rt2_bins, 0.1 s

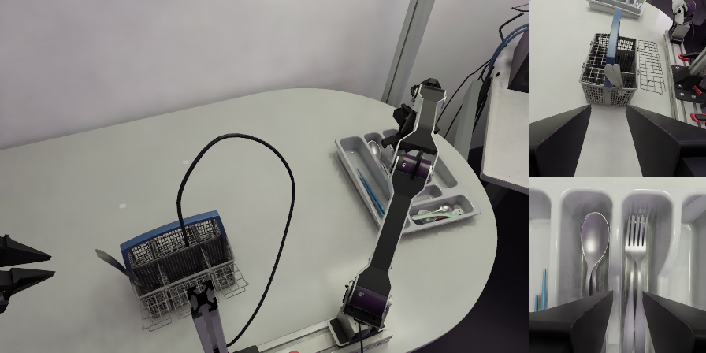R 402 -663 72, 21 -10 -97, -6 -99 9, 31. L 234 251 248, 14 -71 -69, -98 -20 1, 39. Camera -213 -5 867, 62 -23 -75, -34 -94 0

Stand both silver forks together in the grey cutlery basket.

0 128 126 127 128 128 127 166 128 128 128 128 128 128 140
